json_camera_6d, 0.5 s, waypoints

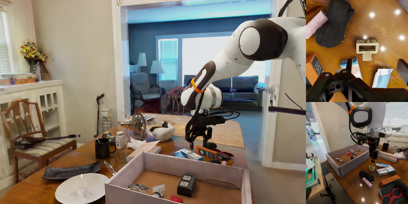R 229 228 1043, 0 98 18, -93 7 -35, 72. Camera 539, -1 -98 -19
{"arm": {"position": [0.229, 0.228, 1.043], "rotation": [0.356, 0.168, -0.919, -0.934, 0.067, -0.350], "gripper": 0.072}}

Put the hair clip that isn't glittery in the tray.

{"arm": {"position": [0.227, 0.308, 1.068], "rotation": [0.358, 0.170, -0.918, -0.934, 0.070, -0.351], "gripper": 0.072}}
